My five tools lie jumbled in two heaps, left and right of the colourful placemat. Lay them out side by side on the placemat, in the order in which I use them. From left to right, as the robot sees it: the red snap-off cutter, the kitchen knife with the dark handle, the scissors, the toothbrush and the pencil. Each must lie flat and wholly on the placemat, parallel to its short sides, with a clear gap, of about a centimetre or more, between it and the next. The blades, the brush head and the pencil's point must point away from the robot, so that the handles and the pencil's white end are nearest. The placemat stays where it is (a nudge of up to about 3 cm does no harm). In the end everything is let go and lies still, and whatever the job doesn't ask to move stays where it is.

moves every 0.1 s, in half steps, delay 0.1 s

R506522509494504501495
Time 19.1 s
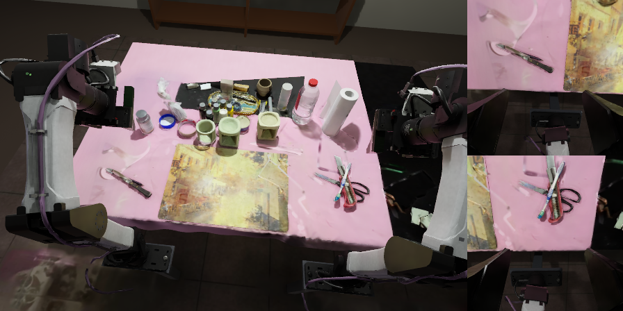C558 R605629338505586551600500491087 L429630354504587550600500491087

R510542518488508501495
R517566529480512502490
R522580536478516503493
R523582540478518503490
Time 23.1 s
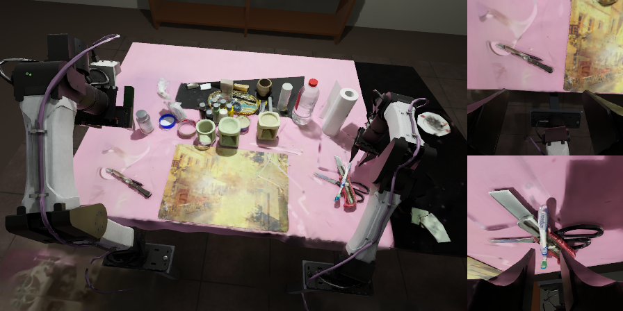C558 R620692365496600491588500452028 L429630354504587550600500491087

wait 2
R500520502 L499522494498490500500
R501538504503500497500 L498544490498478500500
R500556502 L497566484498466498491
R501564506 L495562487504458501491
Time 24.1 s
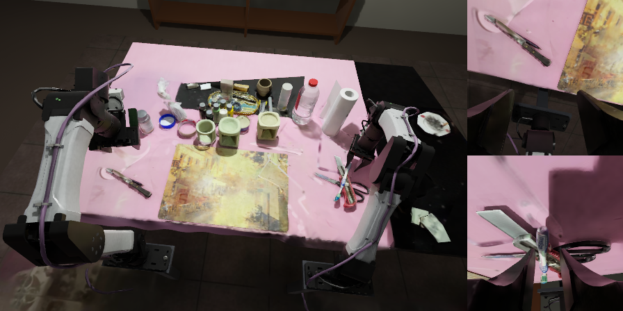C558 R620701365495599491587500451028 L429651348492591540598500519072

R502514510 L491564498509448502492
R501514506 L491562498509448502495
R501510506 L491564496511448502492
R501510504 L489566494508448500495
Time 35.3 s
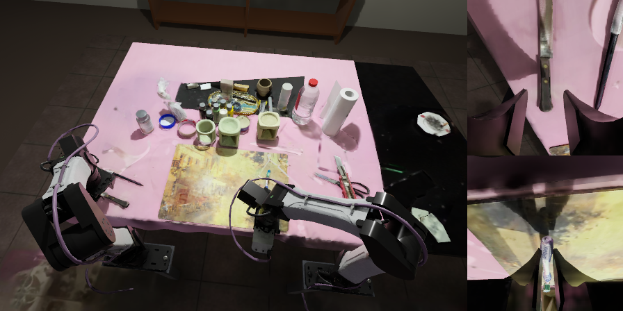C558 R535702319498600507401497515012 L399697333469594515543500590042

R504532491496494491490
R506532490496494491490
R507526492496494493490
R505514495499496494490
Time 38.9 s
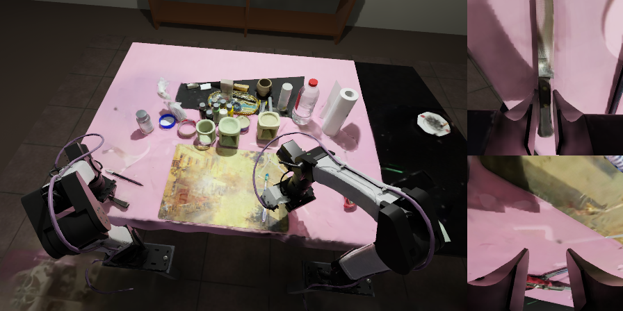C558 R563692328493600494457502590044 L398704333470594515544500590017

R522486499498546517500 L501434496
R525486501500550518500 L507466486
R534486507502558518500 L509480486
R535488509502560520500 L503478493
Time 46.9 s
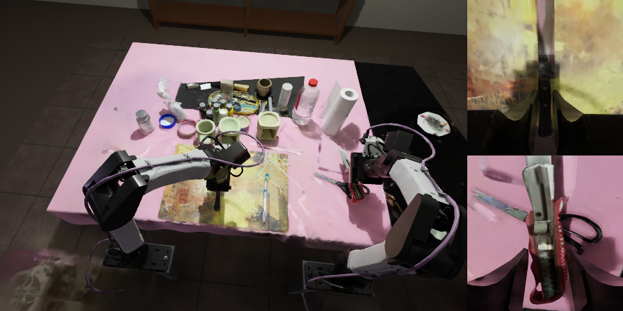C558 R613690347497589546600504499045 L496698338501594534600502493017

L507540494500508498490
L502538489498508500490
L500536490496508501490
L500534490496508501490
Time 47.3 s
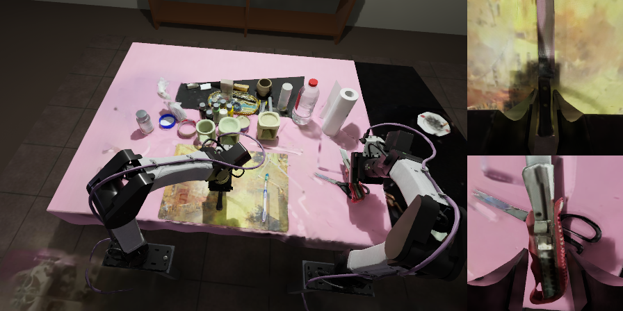C558 R613689346497589546600504499045 L498701339503593536600500492017

L499536488496508501490
L497536486496506501490
L495534487496506501490
L497528486496506501490
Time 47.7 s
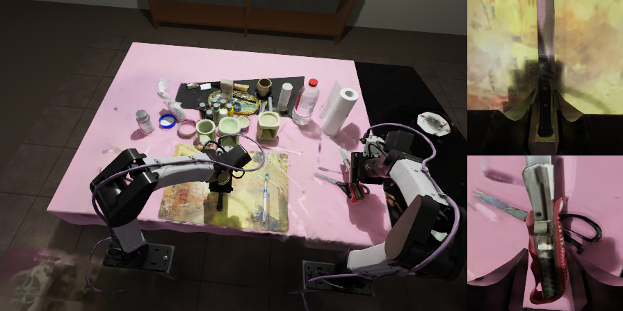C558 R613689346497589546600504498045 L498703340503593536600500491017

L497522486496506501490
L497520486496506501490
L495520485497506503490
L495520485497506503490
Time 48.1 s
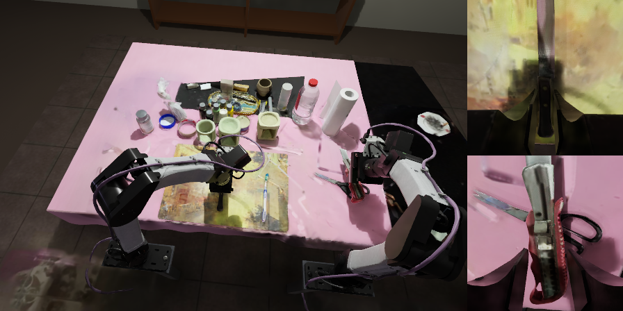C558 R613689346498589546600504498045 L498704340503593536600500491017

L495520485497506503490
L495516487497506503490
L498510492
L501504496
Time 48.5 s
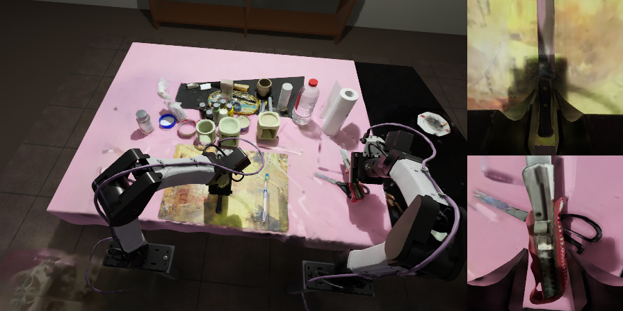C558 R613689346498589546600504498045 L497706338502594535599502489017

hold
hold
hold
hold
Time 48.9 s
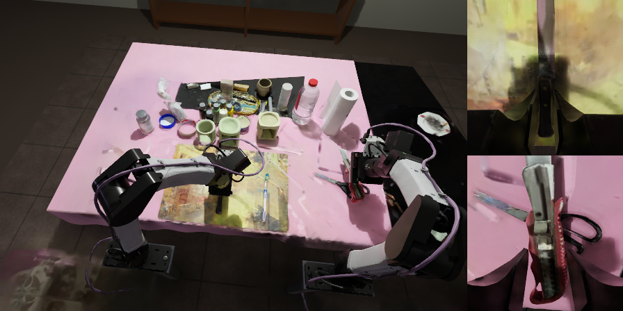C558 R613689346498589546600504498045 L498707338503594535599501488017

hold
R477502499 L500500500500500500522
R454502498 L500500500500498500522
R428502497 L500500500500500500519
R414496500
R413492503502504500490 L500474500
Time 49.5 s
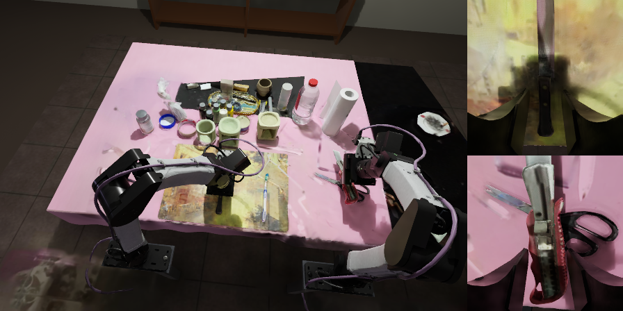C558 R604690345496589545600504500045 L498707338503594535599501488038

R416494502502508500490 L500446500
R427496502502510500490 L492418502500502500500
R434498498502512500490 L487392507502506498500
R447496499503512497490 L483388506501508496500
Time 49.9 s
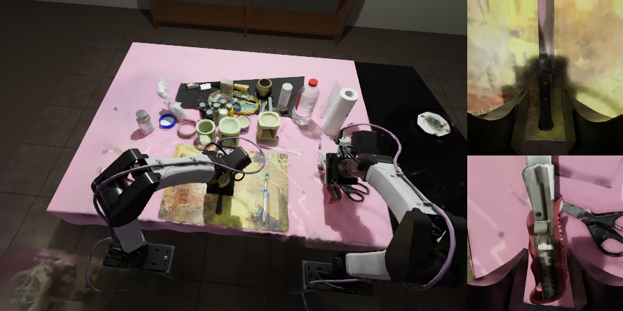C558 R590690345496589545600504500045 L498701338504594534599501487038

R441496501503510497490 L455414508500518498500
R431496501503510497490 L424446510498526502500
R422496500504508499490 L403472513499534504500
R418496501504510499490 L397486508499542504500
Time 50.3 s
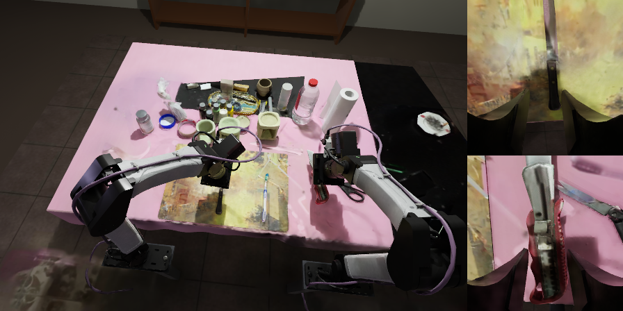C558 R578690345498589545600503500045 L490692340508594534597500477038

R421496503503512497490 L406492508498546502500
R421496505503512497490 L413490515500548498500
R420496509502512498490 L420488519503550495500
R421496511502512498490 L423488523505552493500
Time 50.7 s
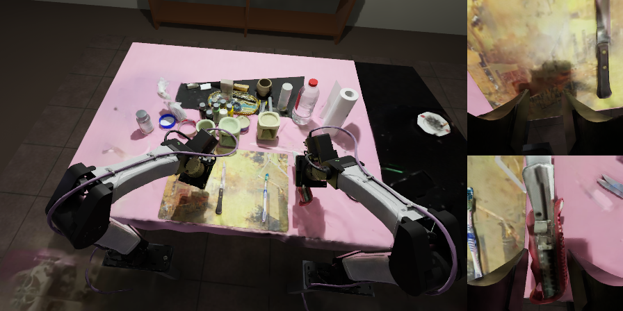C558 R564689343498588547600503499045 L473693340511595528591501460038

R420498509499512496490 L427488522507552492500
R421502503499512496490 L427490522507552492500
R422504500497512495490 L427490520507554494500
R422504500496512493490 L424490518507554494500
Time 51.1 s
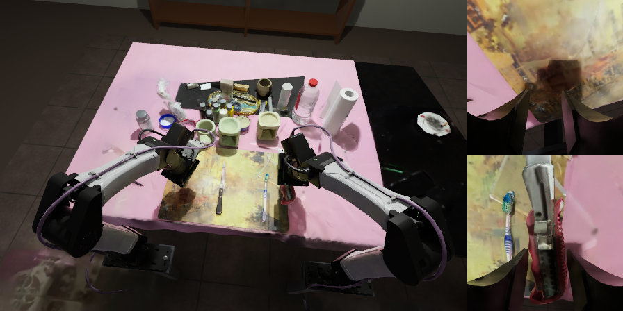C558 R550689344498588548600504498045 L460694343518596524581499442038

R422504500496512493490 L424492516507554494500
R424504498496510493490 L422492511505554495500
R425506496496510493490 L422494507503556495500
R427508495496510491490 L423496502501556496500
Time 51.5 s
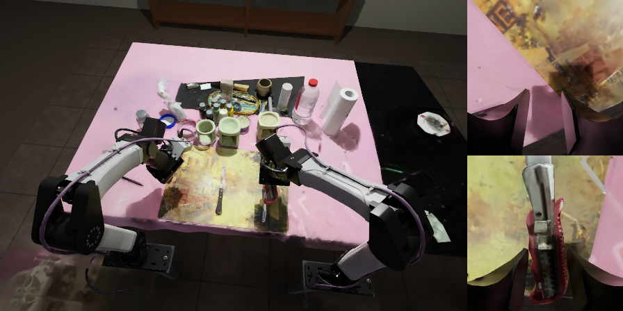C558 R537688344498588548600504497045 L448694347523595523569500428038

R425510496496510491490 L423498502499556496500
R425510494496510489490 L426494506499556496500
R427510493496510489490 L425490512501554494500
R429512493497508488490 L425488512501554494500
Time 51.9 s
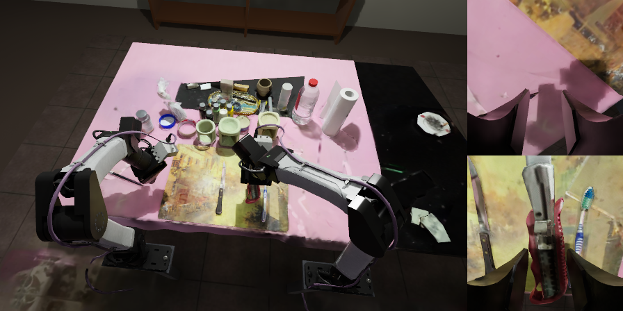C558 R522688344498588548600505495045 L434696348527595516551499414038

R430514490497508488490 L424490508501554494500
R432516490497508486490 L425492504499554494500
R430516490495508487490 L427492502499554494500
R432518490495508485490 L426492500499552494500
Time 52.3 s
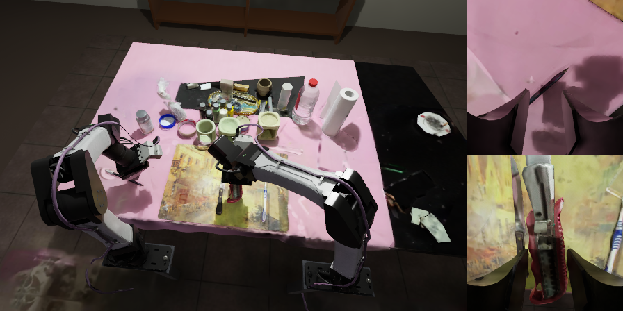C558 R507687344498587549600506493045 L420697352530595509530500405038

R434518490497506484490 L430490499498548492500
R438520487496506482490 L436490496496546493500
R439524484496506482490 L461488490494534493500
R439528484496506482490 L484488483495522495500
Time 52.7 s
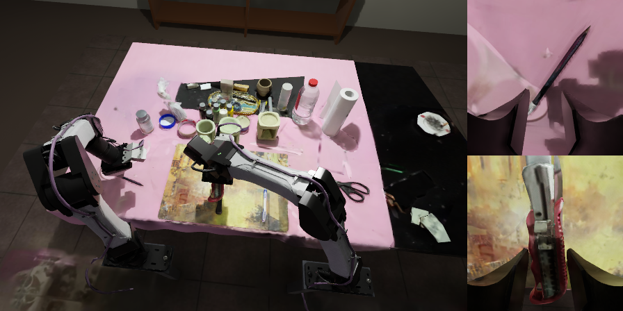C558 R490686345498587549599507492045 L406698355533594504507501400038

R454548485496506480490 L499486478493512495500
R470564484493506479490 L501486477493506495500
R492566483493504479490 L499486478491502496500
R509568486495504478490 L500486480491500498500
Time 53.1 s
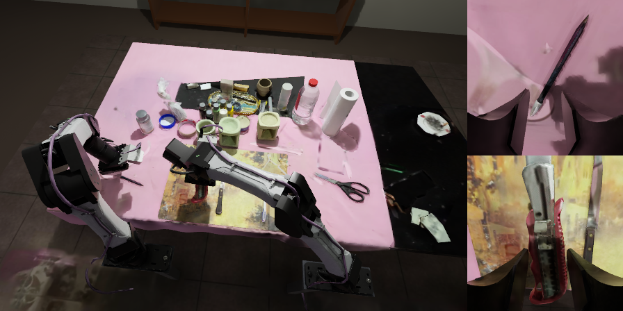C558 R479690344499588548599506490045 L407698355534594501501501400038

R516562490498502482490 L498488482493498497500
R515558493499502484490 L499492486494498499500
R514564491499500484490 L498494490
R511560494499500486490 L499494496
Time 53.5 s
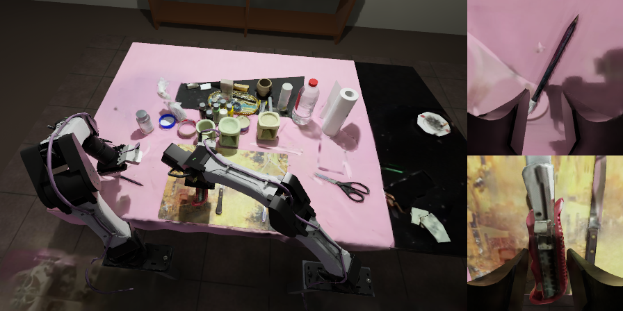C558 R480694343502588547599504489045 L406697353535594499501498400038

R509560494499500488490 L498496498
R509558494499500488490
R509560494499500488490
R509556494499500488490
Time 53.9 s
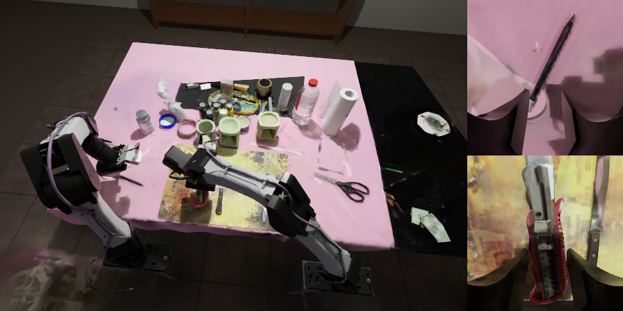C558 R480697343502588547599503489045 L406697352535594498501497400038

R509554494499500488490
R509550494499500488490
R511548494499500486490
R512546491499500486490
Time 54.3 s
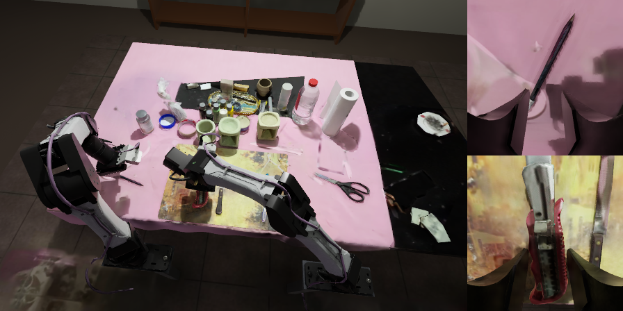C558 R480698343502588547599504489045 L406697352535594498501497400038

R512546491499500486490
R512544491499500486490
R512544491499500486490
R512538491499500488490
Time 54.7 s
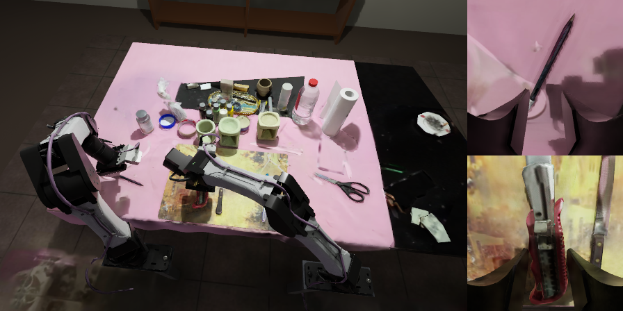C558 R480701343504588547599502489045 L406697352535594498501497400038

R509524494498500490490
R506508499
R504502501
hold
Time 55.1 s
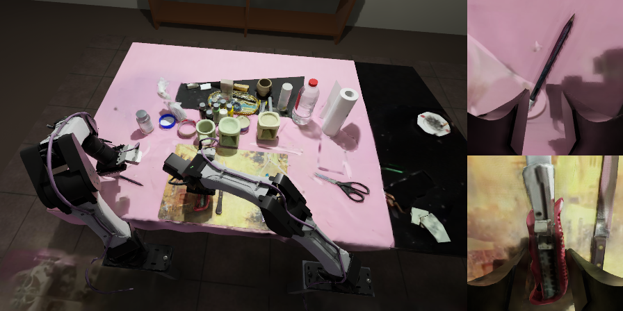C558 R481704342506588547599499489045 L406697352535594498501497400038

hold
hold
hold
hold
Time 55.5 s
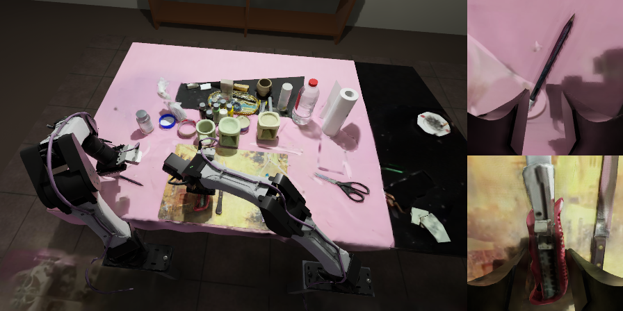C558 R481704342506588547599499489045 L406697352535594498501497400038

hold
hold
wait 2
R502502502500500500522 L501520504
R502502502500500500522 L499540504502498500500
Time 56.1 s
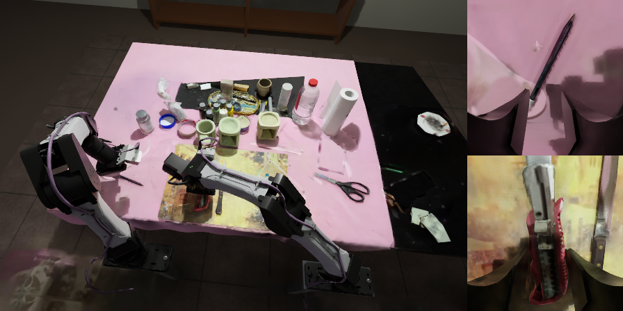C558 R481704342506588547599499489045 L406696352534594498501498400038

R502502500500500500520 L501560504
L503574497
R500468500 L503568497
R500440498 L503560497495498495500
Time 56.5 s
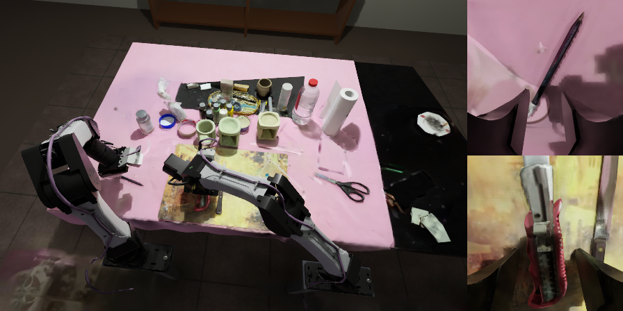C558 R481705342508588547599497489066 L406702353533594501502500400038

R506412501500496502500 L505546497495498495500
R511392502501494504500 L507540492495498495500
R522396499498492502500 L510536488493498495500
R549412498498484502500 L511534485490498494500
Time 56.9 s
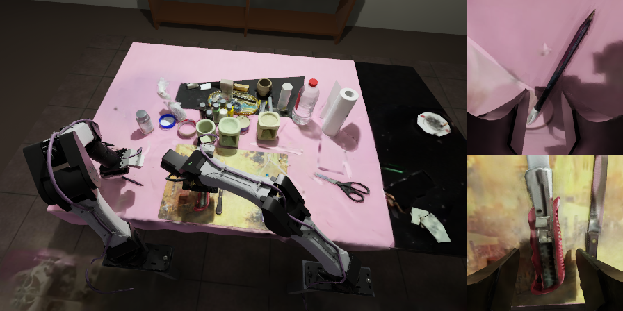C558 R482699342508588547599497489066 L405704354532595502502502400038

R568418504499478506500 L512532487490498494500
R582424509500472510500 L511530485490498494500
R566432523502470518500 L511530485490498494500
R554444523503466522495 L512530487490498494500
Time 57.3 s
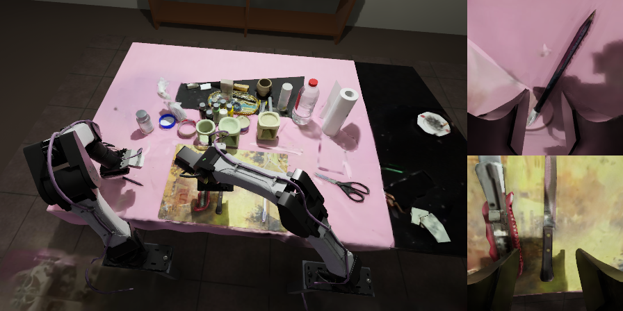C558 R496695341512589543599489496066 L405705354533595502502502400038

R549456520503462522495 L510526488493498495500
R548460516503460522495 L509516492495500497462
R547456518503460522500 L505506497500500498462
R545454521505460523500 L505506497500500498481
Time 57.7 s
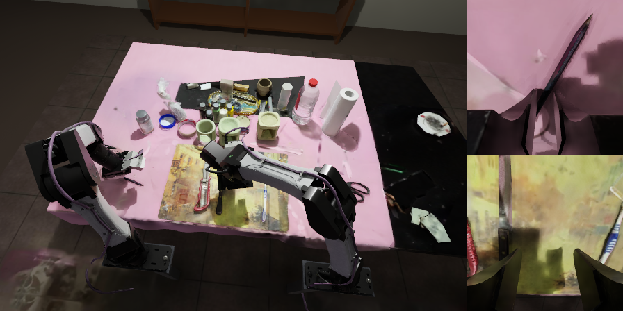C558 R513695342506591540599489511059 L405707353534594500502499400008

R547454520505460523500 L505506495498500498493
R549458520505460522500 L505506495498500498493
R549460520507458521500 L505506495498500498493
R549462520506458519495 L505484495
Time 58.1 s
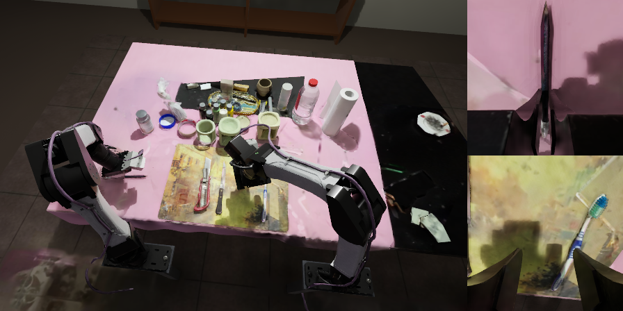C558 R525695343500593538597492522059 L405707353534594500502499400008

R552464515506456519495 L505462495
R549462518508458519495 L505432495
R547464517508458519500 L505404495
R526462517510464518500 L502400502
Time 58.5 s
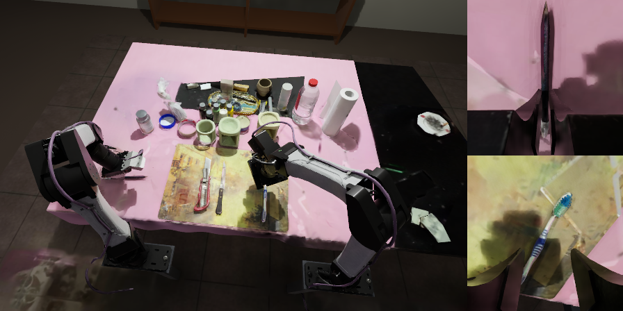C558 R540695344493594533593494536053 L406705352535594498503497400008

R528464516510464518500 L502418502
R538466516510462518500 L507444494
R554468515510460516500 L507462492
R561468517512458516500 L504464499
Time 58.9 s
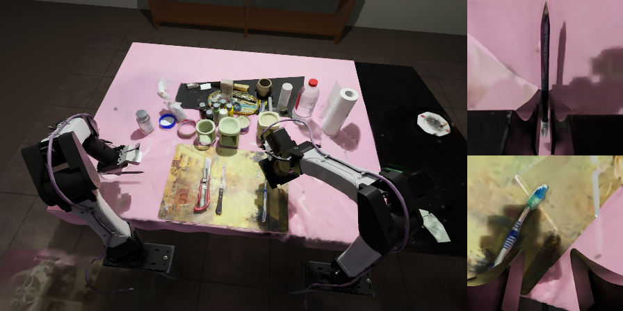C558 R548696345489595530589496545053 L406699353535594498503497400008

R557468518512456516495 L502464502
R555470517512454516495 L502464502
R556472514511454514495 L501466504
R559474510509454514500 L501474504
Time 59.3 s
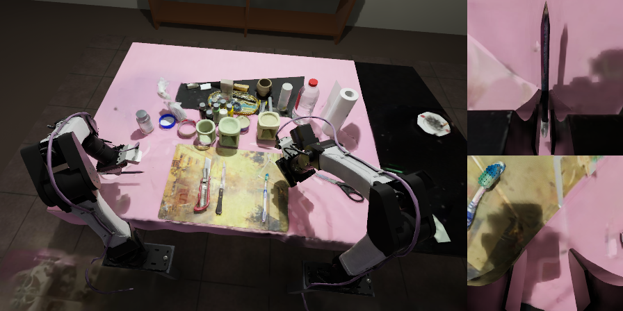C558 R564696348483595527582498557048 L406696353535594498503497400008

R561474507509454512500 L500488502
R562474505509454512500
R560476505508454510500
R560476505508454510500
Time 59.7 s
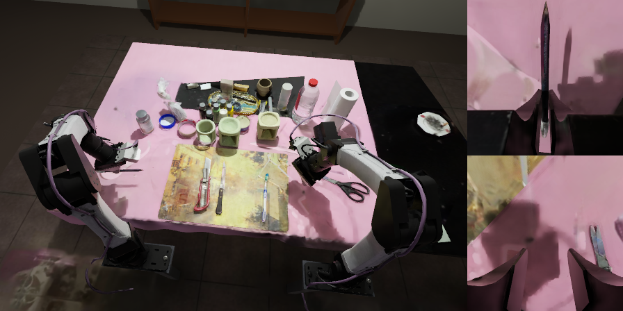C558 R578697348479595523573500568047 L406694353534594499503498400008

R559478510508454510495
R559480516508454510495
R532482516506462511500
R525486511506464511500
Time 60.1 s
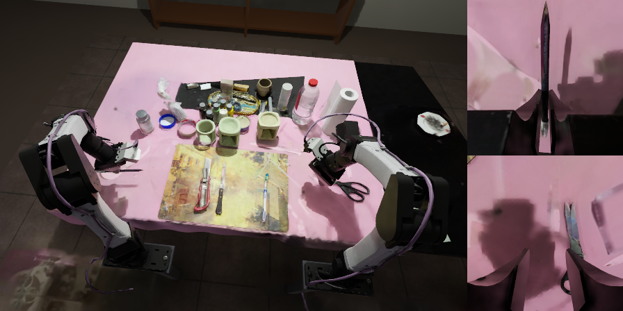C558 R590696349477595520564500577042 L406694353534594499503498400008

R521484510506468511500
R523484511507470513500
R521484512506476511500
R513484512507478513500
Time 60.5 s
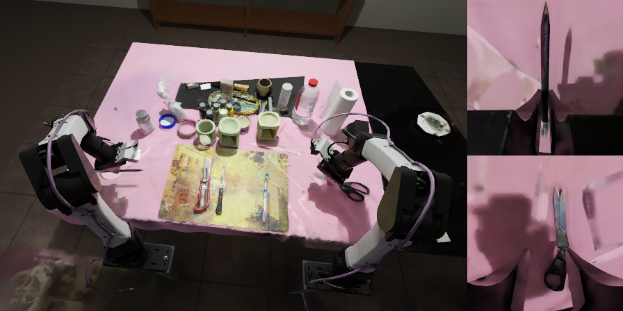C558 R597697349475595516555501583042 L406694353534594499503498400008

R504482509507480513500
R503482512507482513500
R502482510506484511500
R502482510506486511500
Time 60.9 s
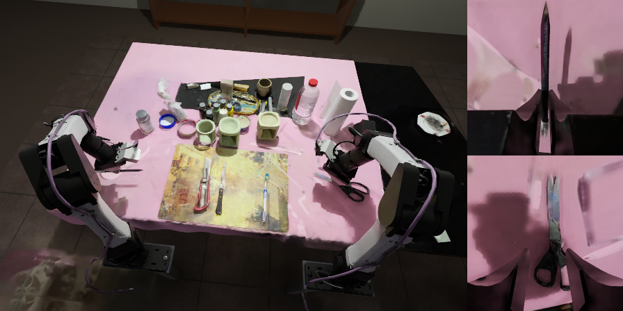C558 R601697350474596514550501587042 L406694353534594499503498400008

R502484510507486513500
R502484510507488513500
R496484511509490512500
R490482508509490512500
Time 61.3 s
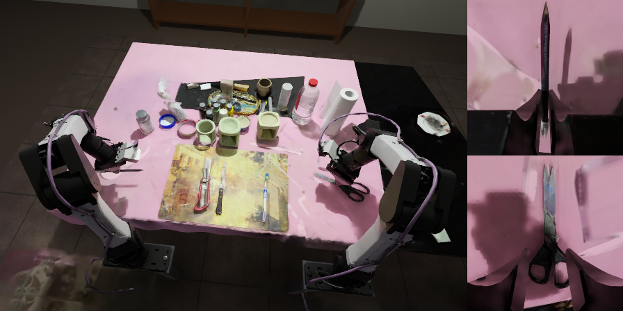C558 R604697350473596512547501588042 L406694353534594499503498400008

R484482510509492512500
R484482510507494513500
R484482510507494513500
R484482510507496513500
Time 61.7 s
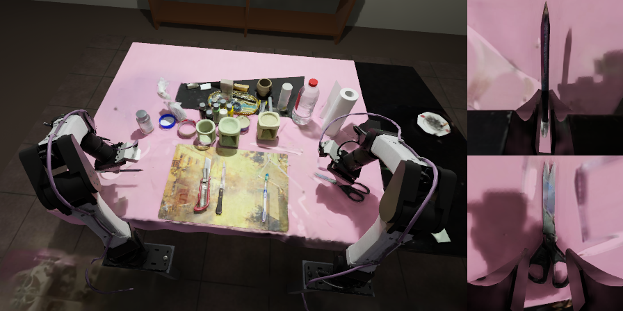C558 R604697350473595512545501589042 L406694353534594499503498400008

R487484507506496511500
R489488504506498507500
R493490504503498505500
R497490503
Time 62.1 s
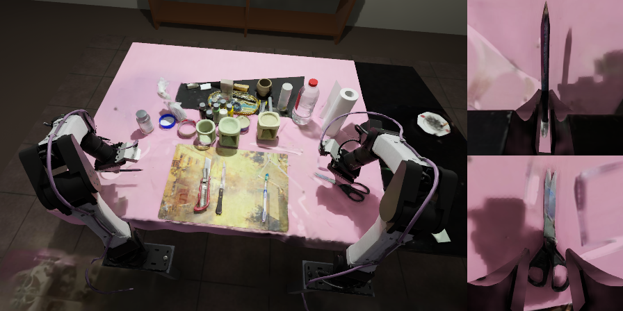C558 R602696350468594513544502590042 L406694353534594499503498400008

R498492502
R502494502
R502496500
R502496502
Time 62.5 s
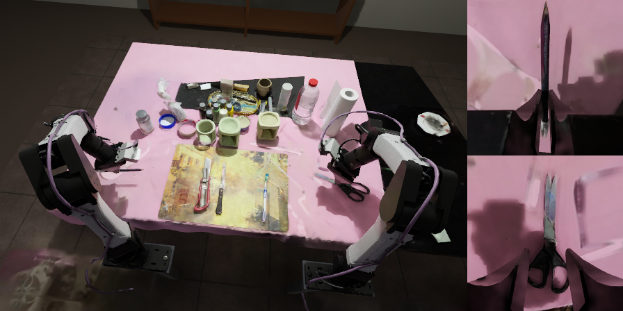C558 R602696351467593514543502590042 L406694353534594499503498400008

R502496502
R502496502
R502496502
R502496502
R502496502
R502496502
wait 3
R500516502 L523500495500494500493
R499536504 L548498494500486500493
R499554506 L573498488500478500493
R499572504 L588488489502472500493
R498574500 L586480492506466501493
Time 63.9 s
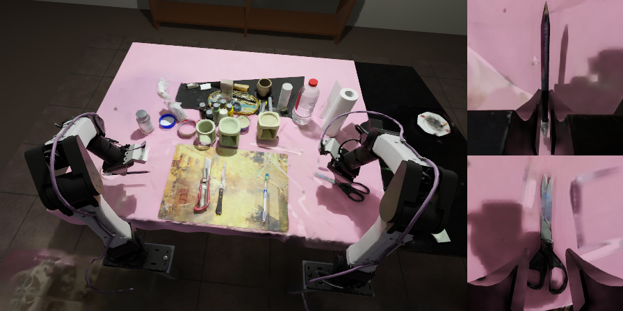C558 R602697352468593516543499590042 L415696351535594498507495400008

R498570498 L585482494506464501493
R498560498 L585486494504462501493
R495554497 L585488494504460501493
R495548495 L585490494504458501493
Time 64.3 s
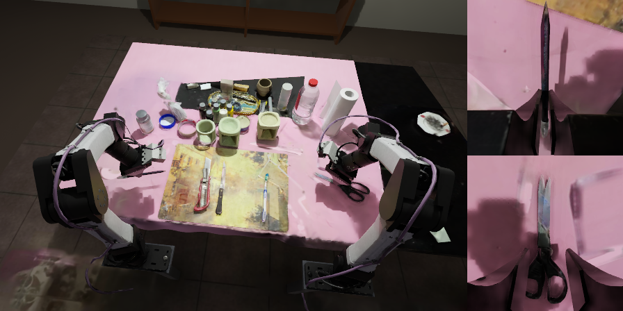C558 R602701353468593518543498590042 L430695349534594503520496402008

R494548491492500502500 L585488494506458501493
R494546489492500502500 L583488496506458501493
R494546489492500502500 L580490499507456503493
R493546487490500502500 L576490500507456503493
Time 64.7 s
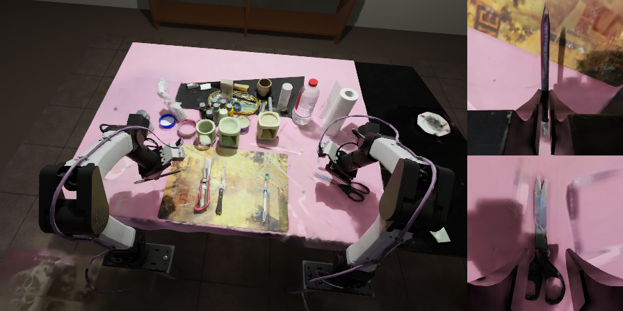C558 R602701353468593518543497590042 L446694346534594507533495406008

R494544489490500502500 L574490500507456505493
R494538489492500502460 L574490502507454505493
R497522495496500499460 L574490502509454504493
R500506500500500498476 L575490504511454504493
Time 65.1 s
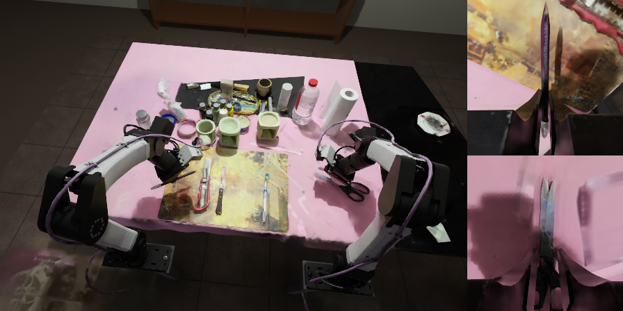C558 R602706352467593515543501590020 L458694344532594509544493411008

R500504500500500498483 L575488506511454504493
R500504500500500498483 L575488508511454504493
R500504500500500498483 L578488512511454502493
R500482500 L582486519513454501493
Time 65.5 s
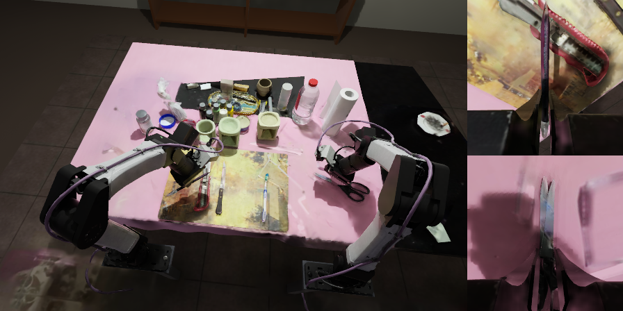C558 R602706351467593514543501590017 L471694340528595512557494418008

R500460498 L587484524515454501493
R500430502 L586482527516454499493
R500402502 L583482525516456499493
R501398504 L561482526516462499493
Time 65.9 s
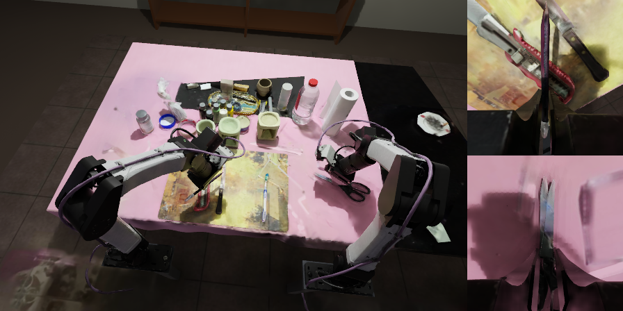C558 R602704351467594513543502590017 L485694338524596516568495427008

R498416498 L565482525516464499493
R496438489 L573484523516462499493
R495452487 L588484518514462499493
R496454493 L591484513514460499493
